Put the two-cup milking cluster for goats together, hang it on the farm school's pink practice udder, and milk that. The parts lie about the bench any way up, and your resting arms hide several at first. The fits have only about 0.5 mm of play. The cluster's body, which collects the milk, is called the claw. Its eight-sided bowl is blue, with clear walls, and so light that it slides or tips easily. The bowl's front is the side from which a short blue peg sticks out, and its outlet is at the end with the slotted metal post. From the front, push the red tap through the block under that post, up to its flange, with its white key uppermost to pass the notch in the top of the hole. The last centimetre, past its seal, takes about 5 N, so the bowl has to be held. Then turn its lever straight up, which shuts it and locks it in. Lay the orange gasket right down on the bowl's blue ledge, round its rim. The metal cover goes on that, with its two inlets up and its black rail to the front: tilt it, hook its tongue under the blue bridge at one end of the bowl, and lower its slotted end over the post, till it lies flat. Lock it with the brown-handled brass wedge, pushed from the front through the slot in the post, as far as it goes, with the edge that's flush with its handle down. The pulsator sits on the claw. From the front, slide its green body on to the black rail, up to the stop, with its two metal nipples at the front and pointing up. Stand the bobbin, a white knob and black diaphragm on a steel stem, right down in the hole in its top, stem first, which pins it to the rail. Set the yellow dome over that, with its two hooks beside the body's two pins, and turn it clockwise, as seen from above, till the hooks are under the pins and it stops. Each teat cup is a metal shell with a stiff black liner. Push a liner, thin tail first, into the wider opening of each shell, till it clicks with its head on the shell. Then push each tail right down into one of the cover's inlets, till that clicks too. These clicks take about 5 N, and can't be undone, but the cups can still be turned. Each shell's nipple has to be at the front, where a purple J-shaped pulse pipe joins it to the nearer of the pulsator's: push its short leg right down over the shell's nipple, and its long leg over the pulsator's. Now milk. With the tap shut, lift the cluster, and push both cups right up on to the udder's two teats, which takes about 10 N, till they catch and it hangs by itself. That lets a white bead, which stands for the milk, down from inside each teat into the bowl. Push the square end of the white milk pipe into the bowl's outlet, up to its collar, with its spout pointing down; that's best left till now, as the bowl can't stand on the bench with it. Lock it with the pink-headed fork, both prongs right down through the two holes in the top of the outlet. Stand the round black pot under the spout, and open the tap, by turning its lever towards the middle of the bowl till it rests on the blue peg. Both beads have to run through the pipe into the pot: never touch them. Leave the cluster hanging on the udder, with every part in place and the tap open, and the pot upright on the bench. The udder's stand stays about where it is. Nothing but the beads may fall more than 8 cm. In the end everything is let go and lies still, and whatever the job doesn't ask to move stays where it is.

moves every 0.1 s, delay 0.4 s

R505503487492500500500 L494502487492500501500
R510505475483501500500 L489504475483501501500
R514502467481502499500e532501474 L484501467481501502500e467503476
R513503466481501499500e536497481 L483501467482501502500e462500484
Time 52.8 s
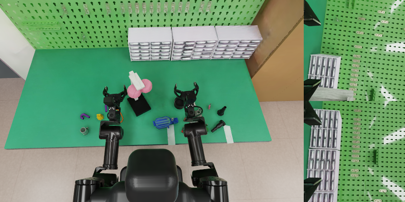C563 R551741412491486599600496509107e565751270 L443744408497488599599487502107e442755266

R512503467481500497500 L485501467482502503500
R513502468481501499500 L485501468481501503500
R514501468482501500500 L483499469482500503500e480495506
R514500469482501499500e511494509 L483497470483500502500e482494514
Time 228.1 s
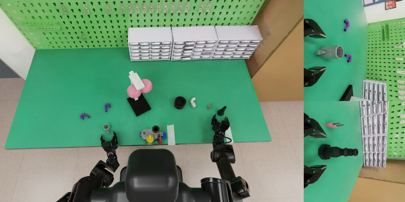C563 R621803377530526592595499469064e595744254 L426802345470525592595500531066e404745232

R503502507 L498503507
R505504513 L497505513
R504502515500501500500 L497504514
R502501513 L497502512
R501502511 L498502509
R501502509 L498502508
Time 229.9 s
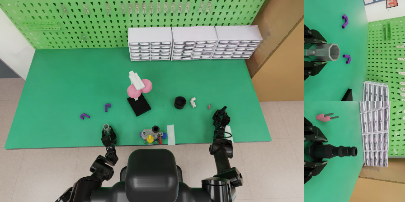C563 R625805386531526592595501468043e589744267 L423805354471526592595500530037e406747238

hold
hold
R499485500
R498470501500499500490
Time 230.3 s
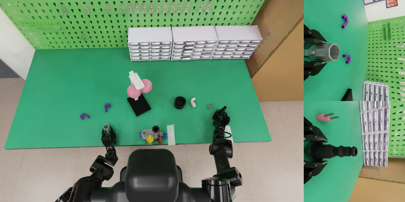C563 R625805386531526591595500468043e590744266 L423805354471526592595500530037e406747238

R501465500
R490463506505494494490 L502480499500501499490
R476458514508490490490 L503460498
R474462516508490491490 L508463494498504495490
R479467514508492492490 L514479488496507492490
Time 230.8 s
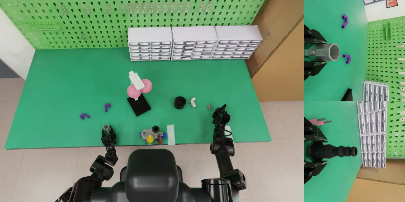C563 R623798387530526592595500468043e593743263 L423805354471526592595500530037e405747238

R481470514507493492490 L516487485495508491490
R487479510505495495490 L511491490497505494490
R486478509505495495490 L510491491497505495490
R481474510506493493490 L514491488495507492490
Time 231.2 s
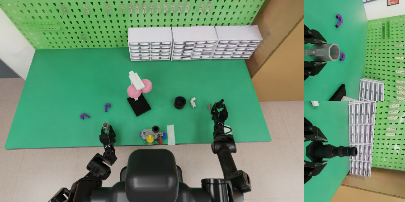C563 R615784392521514597598492480043e597742260 L425794352475529592596496527037e398742236

R478469512507492493490 L515487486496508491490
R487478508505495496490 L510491490498505495490
R485479505505495495490 L510492490497505495490
R478476505507493493490 L514490488495506492490
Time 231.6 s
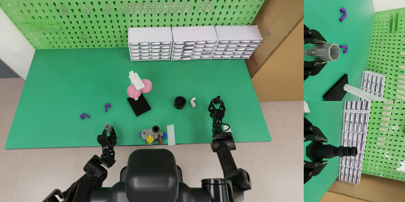C563 R608775396514505599598485487043e598741262 L431790348487537592597487519037e392736233

R474471506508491493490 L515487487495508491490
R485481504505495496490 L510492491497505495490
R485481502505495495490 L509492491497505495490
R478476502506493493490 L513490487496507492490
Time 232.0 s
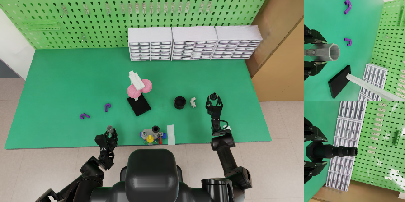C563 R600766399505496600597478495043e598740263 L436786344499542591597477512037e386730232

R473472503508492492490 L514487486496508491490
R484481502505495495490 L508493491497504495490e493488498
R484483501505494496490 L509492491497505495490
R477478499506492494490 L514489487495507492490
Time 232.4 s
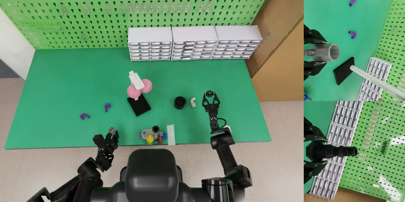C563 R591758400495488599595470502043e598739265 L441783340512547588595468505037e381724233

R474476499507492493490 L515487486495508491490
R472476496508491492490 L515487486495508491490
R471477493508491492490 L515488485495508491490
R473479493508492493490 L515487485495508491490
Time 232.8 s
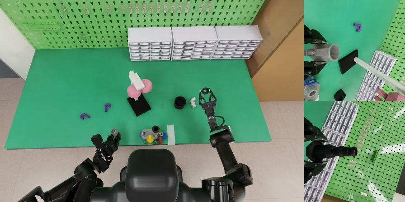C563 R582750400484481597592462508043e599738266 L446779335524550583591458499037e377717234

R472479492508491493490 L516488485495508491490
R471480491508491492490 L517487484495509491490
R473481491507492493490 L515489485495508491490
R473482488507491493490 L516489485495508491490
